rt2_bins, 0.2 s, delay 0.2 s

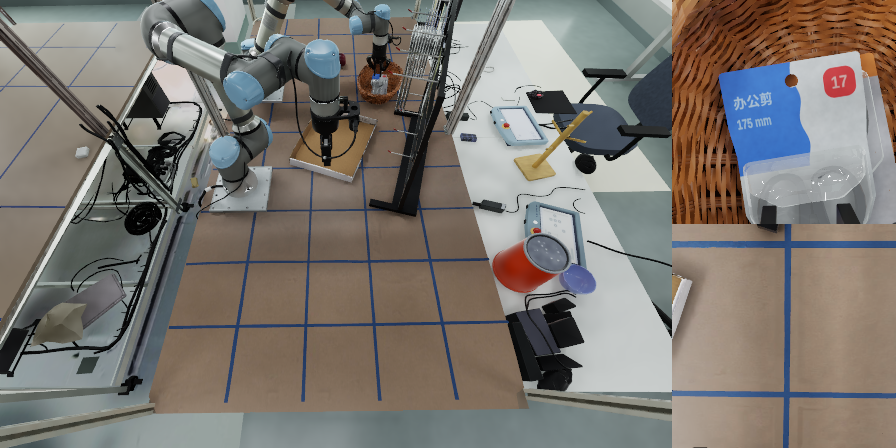R 402 -504 357, 0 0 -100, 1 -100 0, 88. L 671 384 70, 6 3 -100, 92 -38 4, 30. Camera 433 -1113 997, -1 48 -87, 100 -1 -1

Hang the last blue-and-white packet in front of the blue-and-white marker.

0 128 128 128 128 128 128 0 128 128 127 128 129 130 168
